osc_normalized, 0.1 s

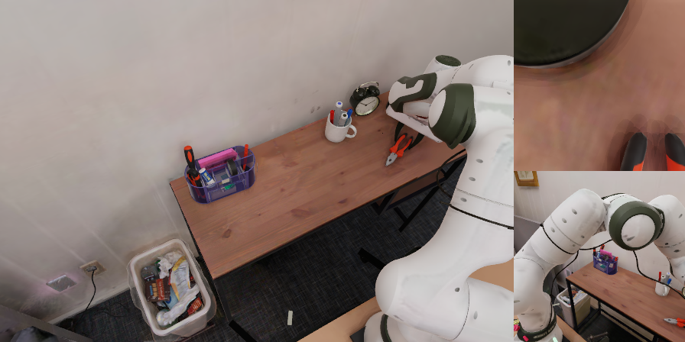R 466 -455 13, -2 5 -100, -93 -36 0, 48. Camera 41 357 1031, 47 -25 -85, -47 -88 0

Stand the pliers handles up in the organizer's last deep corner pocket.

[-0.002, 0.002, 0.020, 0.000, 0.000, 0.000, 0.90]
